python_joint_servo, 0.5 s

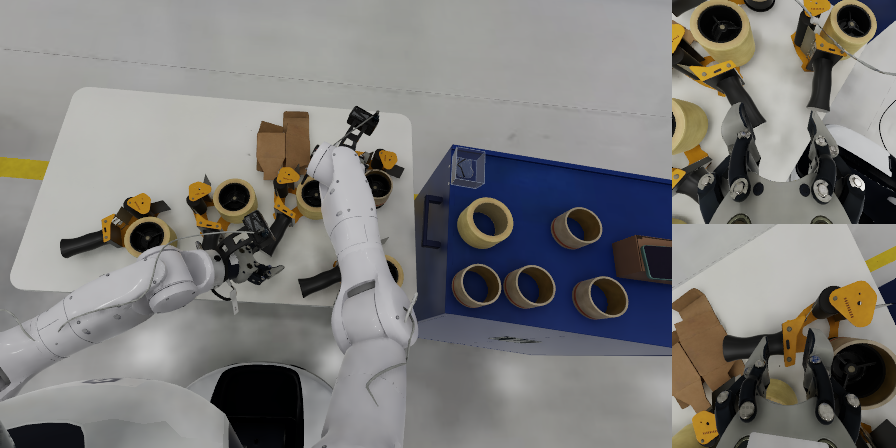R joints -32 -73 56 -46 -41 39 35, 644 -331 87, 57 -26 -78, -50 -86 -7, 45. L joints 50 -74 -27 -93 54 0 -41, 367 -135 123, 32 -71 -63, -87 -48 10, 68. Camera 154 -205 934, 34 -8 -94, -3 -100 8
right.servo_j([-0.555, -1.268, 0.969, -0.801, -0.719, 0.686, 0.612])
right.gripper.move(0.045)
left.servo_j([0.867, -1.293, -0.466, -1.631, 0.951, -0.006, -0.712])
left.gripper.move(0.068)

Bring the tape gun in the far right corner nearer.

right.servo_j([-0.551, -1.295, 0.981, -0.728, -0.711, 0.653, 0.567])
right.gripper.move(0.000)
